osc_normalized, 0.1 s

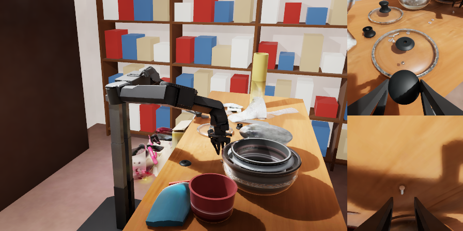R 711 -277 47, 14 -19 -97, 73 69 -3, 31. L 478 153 89, 75 -42 -50, -49 -87 0, 46. Base. Camera 948 -1691 758, -31 89 -34, 95 33 0

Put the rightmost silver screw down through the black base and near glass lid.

[-0.008, -0.008, -0.016, 0.010, 0.012, -0.004, 0.40, 0.000, 0.000, 0.000, 0.000, 0.000, 0.000, 0.22, 0.000, 0.000, 0.000]
